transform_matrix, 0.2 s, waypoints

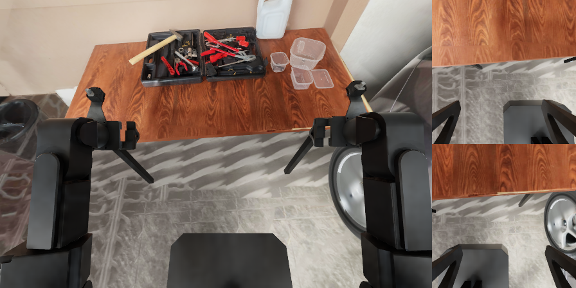R 485 -264 184, 51 1 -86, 0 -100 -1, 99. L 486 303 184, 51 0 -86, 0 -100 0, 99. Base. Camera 214 21 617, 49 3 -87, 0 -100 -4
right matrix: 0.861 0.000 0.509 0.485 -0.003 -1.000 0.006 -0.264 0.509 -0.007 -0.861 0.184; gripper: 0.099
left matrix: 0.862 -0.005 0.507 0.486 -0.006 -1.000 0.000 0.303 0.507 -0.003 -0.862 0.184; gripper: 0.099
base: 0.000 0.000 0.000

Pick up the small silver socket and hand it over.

right matrix: 0.860 0.000 0.510 0.485 -0.004 -1.000 0.006 -0.264 0.510 -0.007 -0.860 0.185
base: 0.010 0.000 -0.001
